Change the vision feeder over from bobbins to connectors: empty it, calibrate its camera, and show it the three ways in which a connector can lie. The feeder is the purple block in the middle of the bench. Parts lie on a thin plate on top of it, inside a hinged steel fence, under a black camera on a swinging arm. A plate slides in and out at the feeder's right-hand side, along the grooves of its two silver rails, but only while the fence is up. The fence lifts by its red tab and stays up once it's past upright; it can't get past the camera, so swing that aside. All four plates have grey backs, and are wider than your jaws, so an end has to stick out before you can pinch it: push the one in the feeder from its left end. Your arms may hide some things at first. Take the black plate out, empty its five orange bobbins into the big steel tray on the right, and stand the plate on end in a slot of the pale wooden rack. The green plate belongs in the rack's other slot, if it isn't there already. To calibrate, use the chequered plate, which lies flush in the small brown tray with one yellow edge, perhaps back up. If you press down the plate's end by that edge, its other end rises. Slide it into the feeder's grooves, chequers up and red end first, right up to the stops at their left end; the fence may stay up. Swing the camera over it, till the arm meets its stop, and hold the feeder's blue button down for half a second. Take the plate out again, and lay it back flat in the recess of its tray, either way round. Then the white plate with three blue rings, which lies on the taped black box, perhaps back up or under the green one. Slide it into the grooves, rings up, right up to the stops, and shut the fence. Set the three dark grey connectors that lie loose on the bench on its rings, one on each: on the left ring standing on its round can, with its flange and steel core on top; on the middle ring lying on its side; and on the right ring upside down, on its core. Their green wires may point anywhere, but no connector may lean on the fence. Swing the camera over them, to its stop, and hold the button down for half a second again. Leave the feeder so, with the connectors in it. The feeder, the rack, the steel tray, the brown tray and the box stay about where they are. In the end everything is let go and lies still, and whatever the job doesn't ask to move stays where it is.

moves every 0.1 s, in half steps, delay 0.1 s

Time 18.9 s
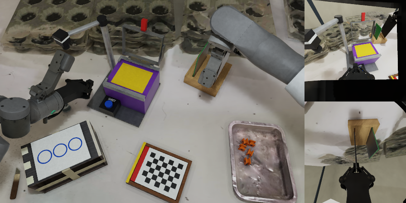C560 R562641380533579552415501553004e590586284 L451648354545550574585500448000e385629236

R498528496e496482500
R496526494498500500497e494474500
R502516496498500498497
R508520507490500505497
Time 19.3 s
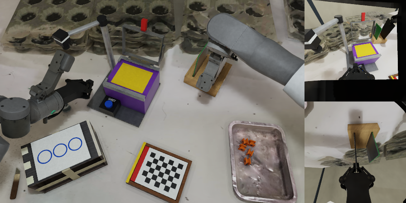C560 R562646379532580551415501553004e589584284 L451648354545550574585500448000e385629236

R513524517479500512497
R513528517481502513497e467494512
R511532513487502509497e469494512
R509528509494500502497
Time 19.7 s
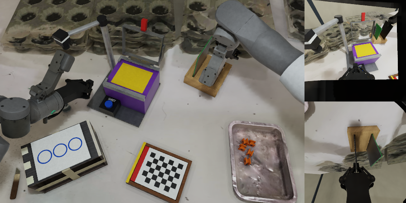C560 R563651382526587541415500552004e585584286 L451648354545550574585500448000e385629236

R506524504
R502518500
R502508500
hold
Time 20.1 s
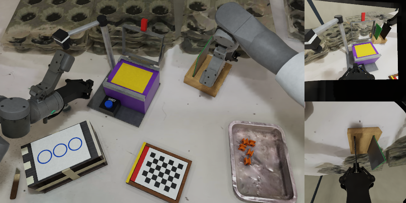C560 R564654383526588541415500553004e583585286 L451648354545550574585500448000e385630236

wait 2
R500502500500500500525 L511502489496500498500
R500502500500500500525 L520506477492498495500
R496488494500500500520 L548512449481498491500
R493472487 L570518427473498488500
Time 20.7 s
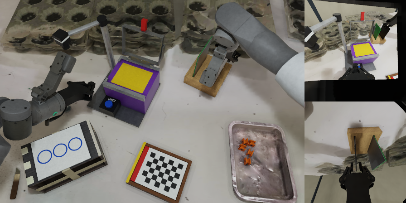C560 R564654382526588540415501553027e584583286 L455650349546554571586492450000e387632237

R484438473500498504500e515450485 L586518416469502492500
R477414460500498506500e522434476 L591520412466504495500
R469426430500490526500 L595518413469510506500e527510548
R457460399496480550500 L593520415471514514500e513476565
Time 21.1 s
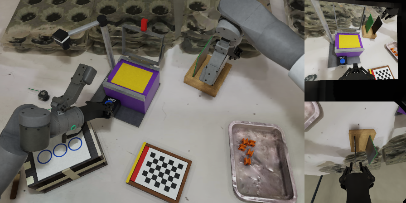C560 R559643375520589540414497551028e589577282 L470655334548566557585478453000e392638241

R461488381496478560500 L580540416474524530500
R455500378498476560500 L572552415479532541500
R457518376496476558500 L559568414485536543500e524454578
R459528377496476556500 L544578415489538541500e525458564
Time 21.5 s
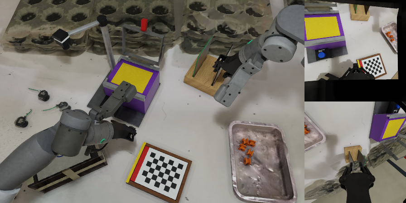C560 R549641350471588537416458535028e615581262 L487665314538586533579489440000e397633256

R463542377496478552508 L528576422492534533500
R465548379496480550508 L521568431494528524500
R465556381497482544506 L512548453497518514500
R467562381495484540500 L508532467497512508500e501476516
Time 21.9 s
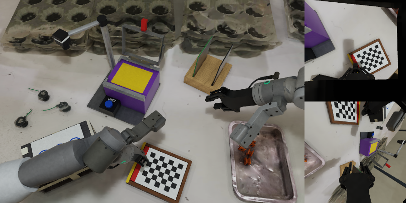C560 R541649327437572530432431523035e627590244 L491678302527593524567499426000e401629263

R463562381495486534500 L503516484498506504500e493462518
R463562381496488530500 L494504496
R457554378494490528500 L496500502
R457548378492492523500
